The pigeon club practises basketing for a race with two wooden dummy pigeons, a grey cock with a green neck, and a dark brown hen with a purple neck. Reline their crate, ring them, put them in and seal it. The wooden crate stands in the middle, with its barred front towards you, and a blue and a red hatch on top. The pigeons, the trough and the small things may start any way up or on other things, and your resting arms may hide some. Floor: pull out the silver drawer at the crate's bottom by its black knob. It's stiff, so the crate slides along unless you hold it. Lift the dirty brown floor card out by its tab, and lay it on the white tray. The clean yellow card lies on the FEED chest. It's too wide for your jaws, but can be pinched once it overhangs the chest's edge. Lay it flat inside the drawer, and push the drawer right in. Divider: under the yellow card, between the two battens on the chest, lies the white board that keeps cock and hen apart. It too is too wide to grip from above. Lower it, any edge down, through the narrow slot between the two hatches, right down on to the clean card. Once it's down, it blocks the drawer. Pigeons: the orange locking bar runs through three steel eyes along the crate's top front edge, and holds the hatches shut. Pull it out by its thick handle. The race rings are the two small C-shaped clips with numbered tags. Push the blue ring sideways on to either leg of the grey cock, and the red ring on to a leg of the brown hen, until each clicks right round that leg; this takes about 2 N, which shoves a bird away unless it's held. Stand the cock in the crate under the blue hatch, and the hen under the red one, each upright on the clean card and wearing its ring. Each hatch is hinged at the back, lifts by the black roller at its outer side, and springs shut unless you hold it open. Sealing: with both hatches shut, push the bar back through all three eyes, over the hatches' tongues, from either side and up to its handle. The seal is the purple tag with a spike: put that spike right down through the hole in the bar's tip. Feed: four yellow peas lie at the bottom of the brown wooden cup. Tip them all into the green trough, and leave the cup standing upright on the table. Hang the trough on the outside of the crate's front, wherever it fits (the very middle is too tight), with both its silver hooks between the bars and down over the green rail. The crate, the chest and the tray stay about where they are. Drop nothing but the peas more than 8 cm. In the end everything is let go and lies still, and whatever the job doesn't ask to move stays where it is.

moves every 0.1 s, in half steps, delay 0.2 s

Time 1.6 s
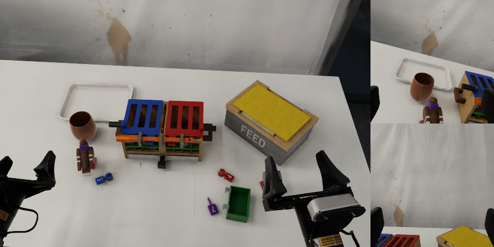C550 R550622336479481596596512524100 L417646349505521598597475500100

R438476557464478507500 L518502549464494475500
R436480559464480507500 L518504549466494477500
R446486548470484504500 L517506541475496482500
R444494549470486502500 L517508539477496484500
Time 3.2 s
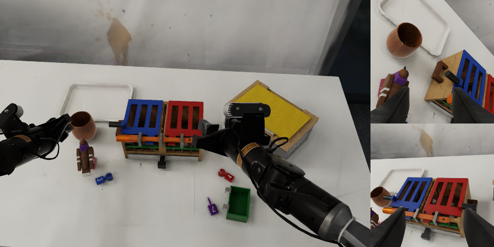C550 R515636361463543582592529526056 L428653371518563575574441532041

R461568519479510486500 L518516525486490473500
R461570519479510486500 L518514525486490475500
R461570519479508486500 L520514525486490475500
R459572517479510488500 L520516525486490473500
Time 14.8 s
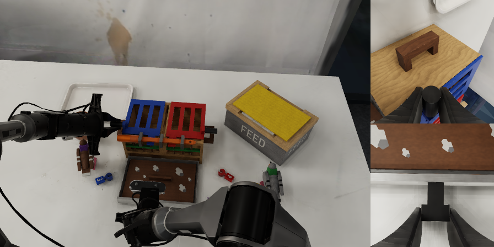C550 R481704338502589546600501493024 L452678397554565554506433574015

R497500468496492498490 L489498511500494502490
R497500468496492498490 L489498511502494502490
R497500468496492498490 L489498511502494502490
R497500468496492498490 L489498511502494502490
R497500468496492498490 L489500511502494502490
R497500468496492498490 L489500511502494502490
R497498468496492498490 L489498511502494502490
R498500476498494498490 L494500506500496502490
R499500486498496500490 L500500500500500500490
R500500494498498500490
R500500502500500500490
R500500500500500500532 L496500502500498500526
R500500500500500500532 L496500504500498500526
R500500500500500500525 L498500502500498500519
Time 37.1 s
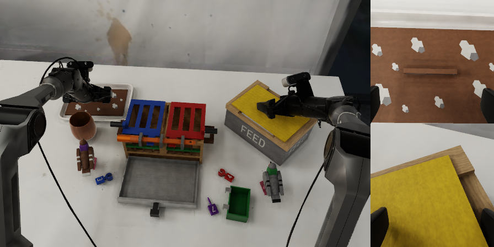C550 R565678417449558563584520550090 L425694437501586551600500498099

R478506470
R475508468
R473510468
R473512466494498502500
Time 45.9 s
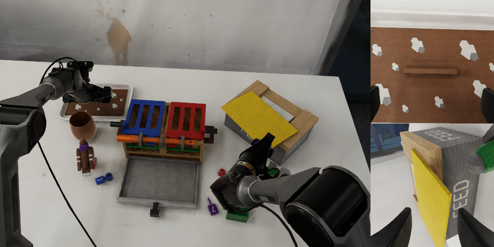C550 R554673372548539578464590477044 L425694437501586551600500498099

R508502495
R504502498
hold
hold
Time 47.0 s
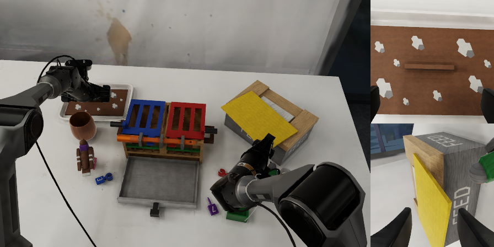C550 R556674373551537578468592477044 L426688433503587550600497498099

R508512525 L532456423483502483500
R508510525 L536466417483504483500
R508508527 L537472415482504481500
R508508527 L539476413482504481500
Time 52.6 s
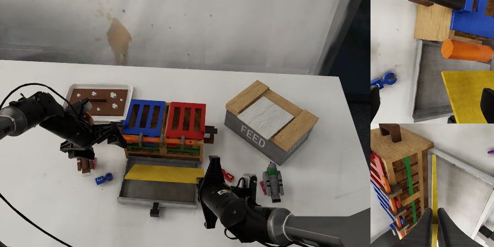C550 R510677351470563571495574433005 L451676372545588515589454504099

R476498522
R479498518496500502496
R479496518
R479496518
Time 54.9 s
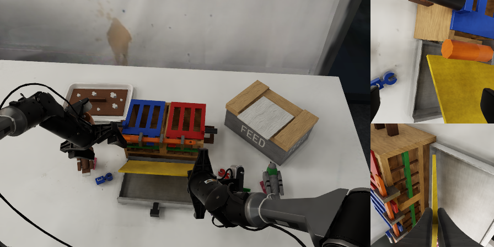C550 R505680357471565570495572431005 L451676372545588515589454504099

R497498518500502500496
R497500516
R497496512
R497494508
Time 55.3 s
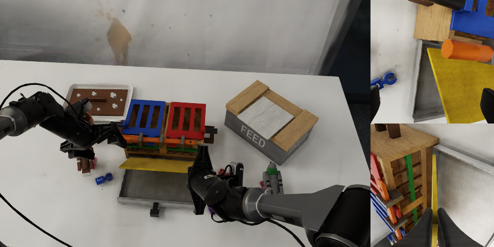C550 R505681359472566570495571430005 L451676372545588515589454504099

R496494506
R494494506
R496494504
R496492504
R496492504
R496492504
R496492504
R496492506
R496492504
R494492504
R494492504
R496500504
R496506504
R498512504
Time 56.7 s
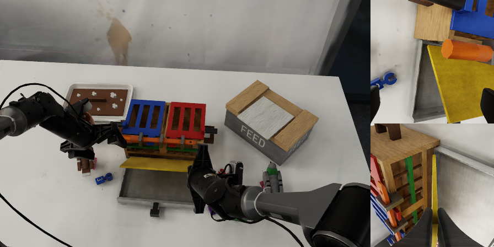C550 R505681360472566570495572430005 L451676372545588515589454504099

R500516502
R504520500
R506520502
R506512502
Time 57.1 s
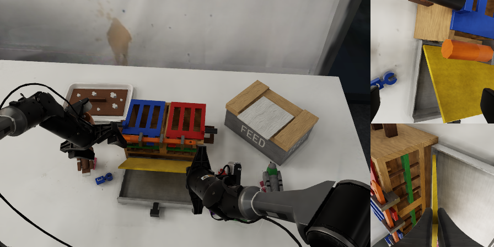C550 R504683360471566569495571430005 L451676372545588515589454504099

R504506502
R504504502500500500526
R504502502500500500526
R504502500500500500517
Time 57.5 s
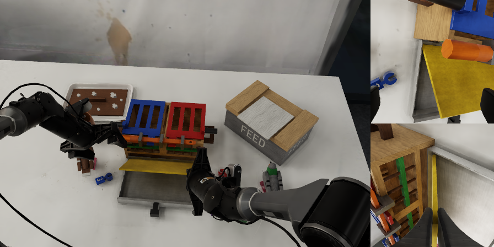C550 R504684360471565570495572431012 L451676372545588515589454504099

R506502500
R506504500
R506502500
R504502500
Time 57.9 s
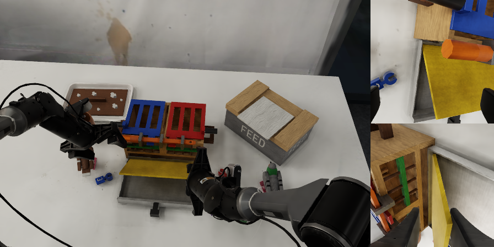C550 R504685360471565570495572431029 L451676372545588515589454504099

R503514492
R503526486
R502534480
R500536478
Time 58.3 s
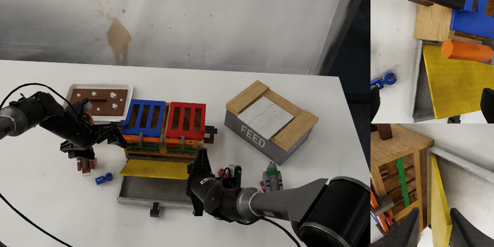C550 R505686359471566570495572430029 L451676372545588515589454504099

R498534480
R499534484
R499534486
R499534488
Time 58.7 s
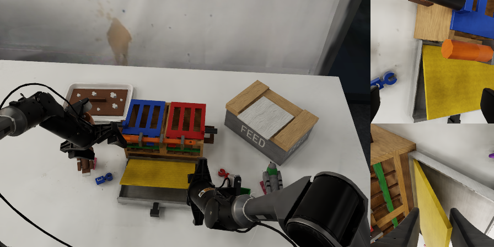C550 R505693356471566569495571430029 L451676372545588515589454504099

R503518484
R505502482
R508490479
R510480479
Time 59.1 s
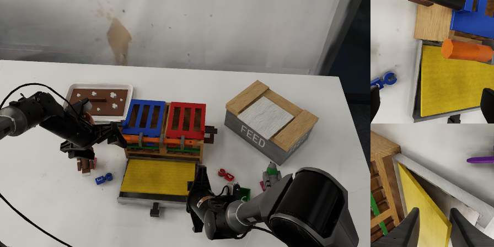C550 R505697353471566569495571430029 L451676372545588515589454504099

R516470473
R517464465
R514474473
R511490483
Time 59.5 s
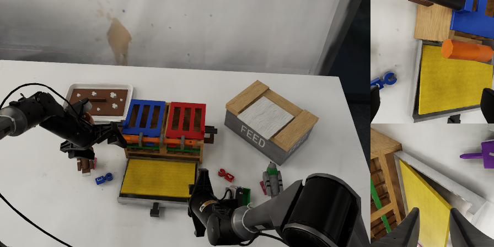C550 R506692350471565571495573431029 L451676372545588515589454504099

R505498490
R504500494
R504500494
R502500494
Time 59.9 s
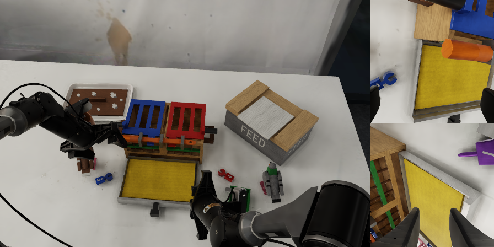C550 R507691348471565571494573431029 L451676372545588515589454504099

R502500494
R502500494
R502500496
R502500496
R502500496
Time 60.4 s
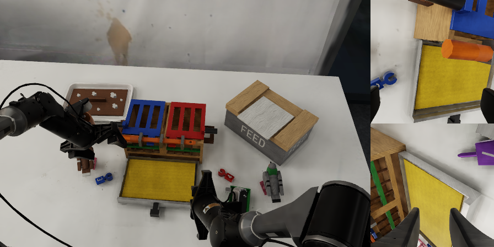C550 R507691348471565570494572431029 L451676372545588515589454504099

R502500496
R502500496
R502500496
R502500496
R502500496
R489496491492486503526 L499498508497486492460
R475490486486474505526 L497494516495474484460
R464484481484462503513 L498492520492464481460
R460480481486458501500 L492490527492458479476
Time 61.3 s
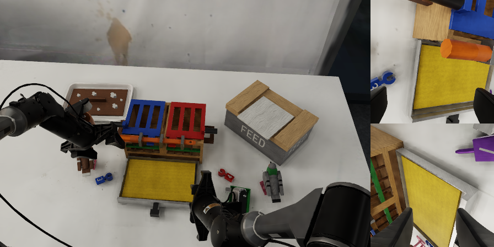C550 R506690346467567566498570428053 L452676372548587515587451508065

R457476485490458497500 L490492531492456479489
R459476487491458493500 L488490531492456479500
R461478489495458486500 L488490531492456477500
R463482489497456482500 L488490531492456477500
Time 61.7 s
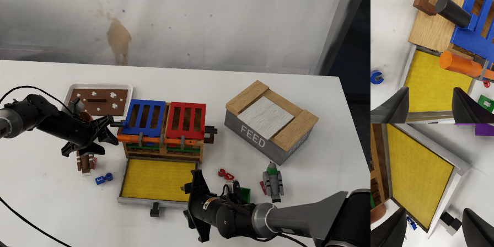C550 R500688342454573551517563424054 L451674376553582522576442529041

R467486491498458476500 L488490531492456479500
R469490492500460474500 L488490531492456479500
R475498494502464470500 L486490531492456479500
R477504494501464468500 L486490529492456479500
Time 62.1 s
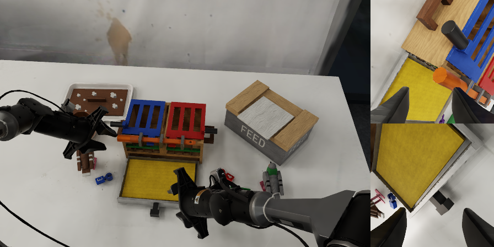C550 R494686340451579537542558430054 L450673380557576531560436547041

R477506492503466468500 L486490529492456479500
R479508492505468465500 L486490529492456479500
R479510494507470465500 L484490531492456479500
R480510496507470465500 L484490531492456477500
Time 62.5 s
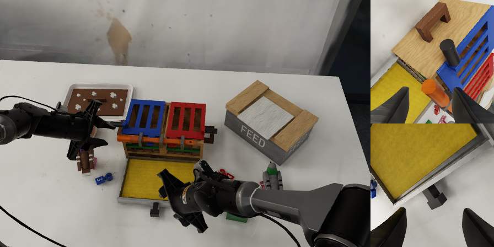C550 R490687338459587529565550442054 L449672384558571540539432562041

R482512497509470463500 L484490529492456477500
R482512497511472463500 L484490529492456479500
R482512497513472463500 L488492521495470486500
R482512499515474465500 L491496513497482492500
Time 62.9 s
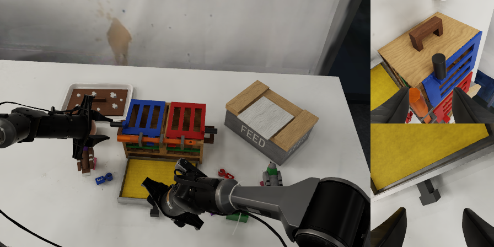C550 R487689336472592527583537458054 L448670388556566551515432572041

R484512499517476465500 L494498506500492498500
R484510501519476464500 L496500502
R490506503514486477500 L494500502
R492504505514488479500 L496500502
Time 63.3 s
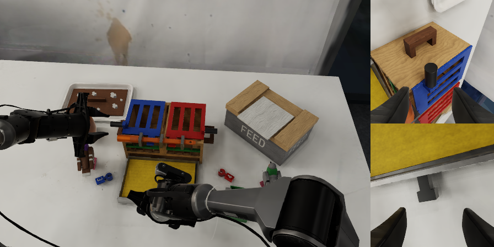C550 R484691334486594531594523475054 L446670390554565554508432573041

R488504503516486479500 L496500502
R488504505516488479500 L496500502
R486504503518486477500 L496500502
R486504505520486476500 L496500502
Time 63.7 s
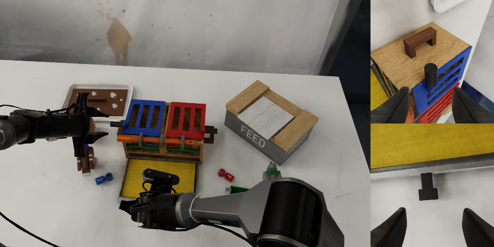C550 R482692334494593537598512485054 L446670390554565554508432573041

R488502505518488478500 L496500502
R492498507513494487500
R497496508508498493500
R497496508
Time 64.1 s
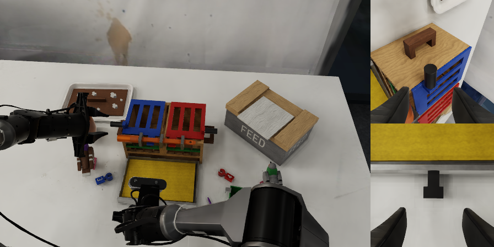C550 R481693333501590544600502494054 L446670390553565555508432573041

R497498508
R497498508
R497496508
R497496508
R497496508
R499496508
R499496508
R498498506
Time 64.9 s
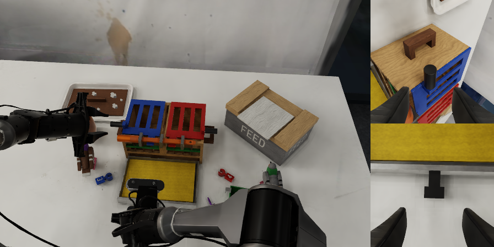C550 R481693333502589545600501494054 L446670390553565555507432573041

R498498506
R498498506
R498498506
R498498506
R498498506
R498498504
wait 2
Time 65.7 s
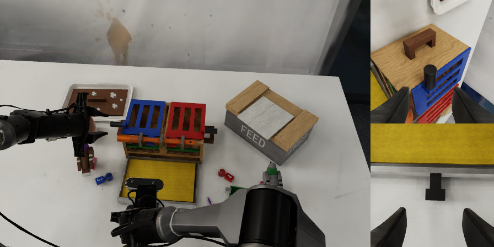C550 R480693334502589546600501494054 L446670390553565555507432573041

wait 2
R501516508 L511512509
R503532516500500502500 L520522519
R504542520 L528532526
R506548524498502504500 L529538532500502500500
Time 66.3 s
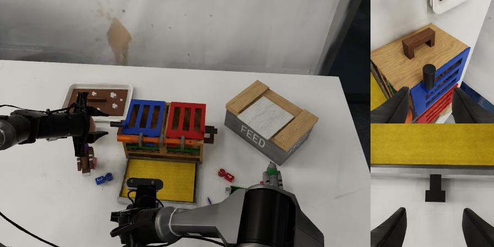C550 R480694335502589546600501494054 L447670391553564555506432573041

R508542519 L524530530
R507534513 L518524525
R505526510 L516518521
R505524510 L514518519
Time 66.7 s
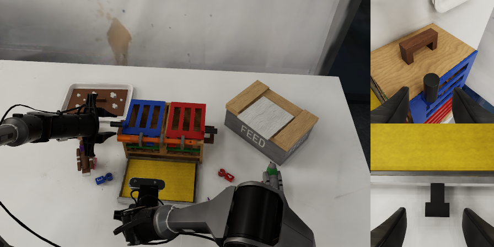C550 R480701338501589546600502493054 L451675394553564555506432573041

R504518506 L511514513
R506512504 L507510510
R506508500498500500460 L503506508500502500460
R506506500498500500460 L502504506500502500460
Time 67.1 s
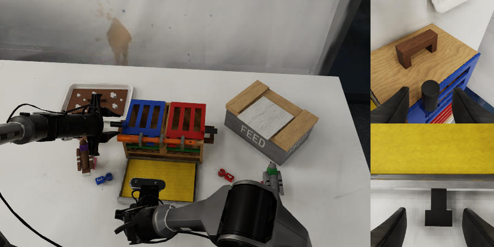C550 R480703339501589546600502493054 L452677396553564555506432573041

R506508500498500500460 L502506506500502500475
R502506500498498502476 L504504504500502500486
R502506500498498502476 L504504504500502500486
R502506500498498502476 L502504504500502500486
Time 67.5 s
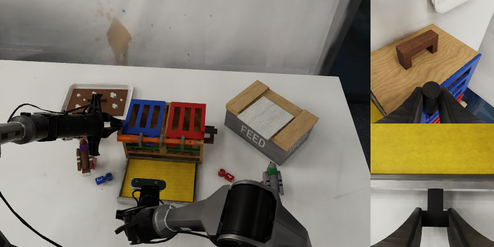C550 R481703339502589546600502493024 L452677396553565555506432573015

R506504506 L506506500
R509502513 L510510495
R509502513 L510510495
R511502517 L511512491
R512500521 L513516487
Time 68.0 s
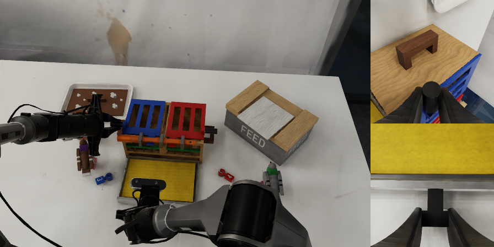C550 R481703340502589546600502493024 L452677396553564556506431573015

R512500523 L513516485
R512498527 L513516485
R512496529 L513516485496504500490
R510494529 L513516483494504500490
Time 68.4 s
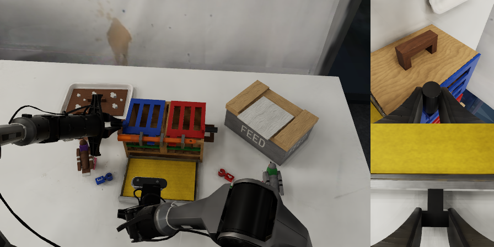C550 R482703340502589546600501494024 L452677396552563558505431572015

R508494527 L513516483494506500490
R506492526 L515516483494506500490
R506492524 L515516483496506500490
R506492524500504504490 L515516483496506498490
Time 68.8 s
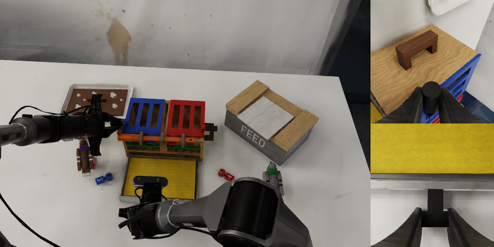C550 R482704341502589545600501495024 L452677397551563558504430572015

R506492524502504504490 L515518481494508500490
R506492524502504504490 L515516481494508500490
R506492524502504504490 L515516481494508500490
R506492524 L515516483494506498490
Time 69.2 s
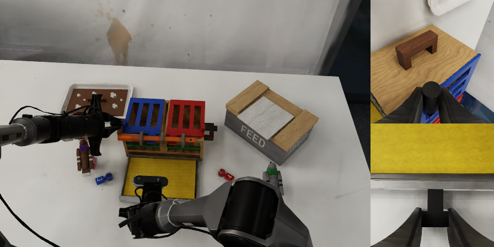C550 R482704341502589545600501495024 L452677397551563558504430572015

R506492524 L515516483494506498490
R506492524 L515516483494508500490
R506492524 L515516481494508500490
R506492522 L515516483494506498490
R504492520 L515516481494508498490
R504492520 L515516481494508500490
R504492520502504504490 L515516481494508500490
R504492520502504504490 L515516481494508498490
R504492520502504504490 L515516481496508498490
R504492520 L515516481496508500490
R506492520502504504490 L515516481494508500490
R506492520 L515518481494508500490
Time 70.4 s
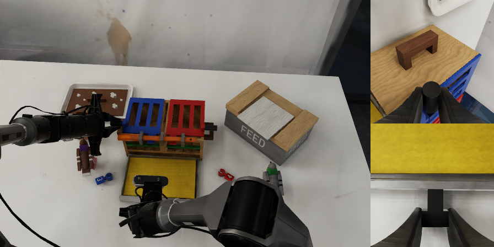C550 R482704341502589545600501495024 L452677397551563558504430572015

R504492520502504504490 L515516481494508498490
R505492536 L515516481494508498490
R506492552 L515516481494508500490
R507490564 L517516481496508500490
R507490570502504504490 L517516481496508500490
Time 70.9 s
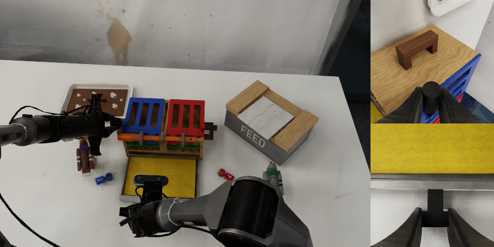C550 R483704343501589545600501496024 L452677397551563559504431572015

R508490572502504504490 L517516481496510498490
R508490572502504504490 L518518478494510500490
R508490572502506504490 L518518478494512500490
R508490572504506504490 L518516478494512498490
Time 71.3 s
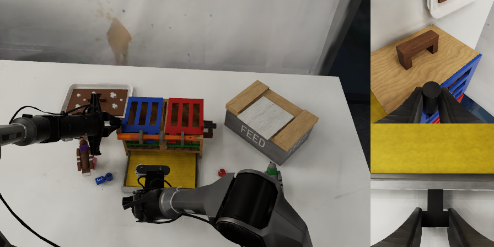C550 R483704351501590544600501497024 L452677397550563559503431572015

R507490570504506504490 L520516478496512500490
R507490570502506504490 L520516478496512500490
R508490572502504504490 L520518476496512500490
R510490571502504504490 L520518476496512500490
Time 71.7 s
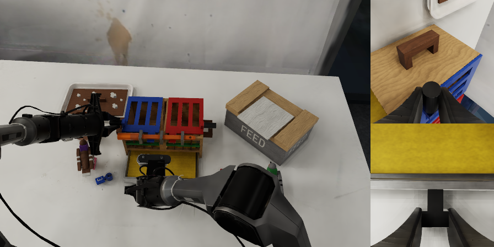C550 R484704358501589545600501497024 L452677397550563559502431572015

R509490569504504504490 L520518476496512500490
R509490569504504504490 L520518476496512500490
R510490571504506504490 L520518476496514500490
R510490573502506504490 L520518476496514500490
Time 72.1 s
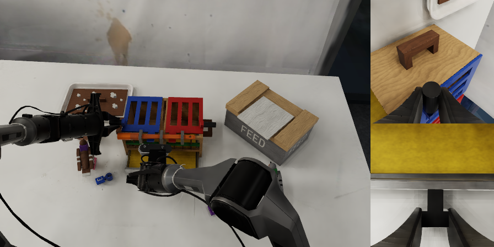C550 R484703366500589545600501498024 L451677398549563560502431572015

R509490569502506504490 L522518476496514500490
R511492561502504504490 L522518476496512500490
R510492553502504504490 L520518476496514500490
R511494543502506504490 L522518476496514500490
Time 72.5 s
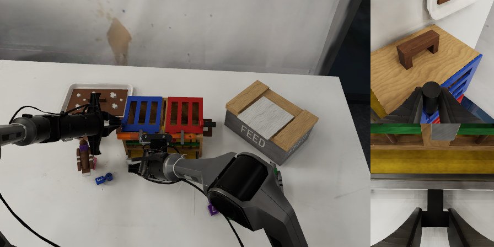C550 R484703374500589545600500498024 L451677398549563560502431572015

R511494539504506502490 L522518474496514500490
R513494539504506502490 L522518474496514500490
R513494541502506504490 L522518476496514500490
R511494543502506504490 L522518476496514500490
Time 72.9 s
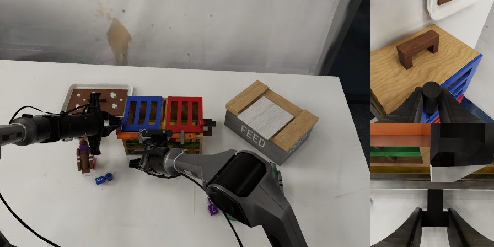C550 R484703377500589545600500499024 L451677398549563560501431572015

R513494543504506504490 L522518474496514500490
R513494539504506502490 L522516474496514500490
R513496533502508502490 L522518474496514500490
R512496529502508504490 L522518474496514500490
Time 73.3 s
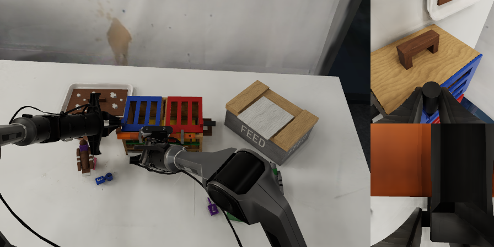C550 R484703379500590545600500499024 L451677398549563560501431572015

R512496525504506504490 L522518474496514500490
R512496523504506504490 L522518474496514500490
R512496523502508504490 L522518474496514500490
R512496523502508504490 L522516476496514500490
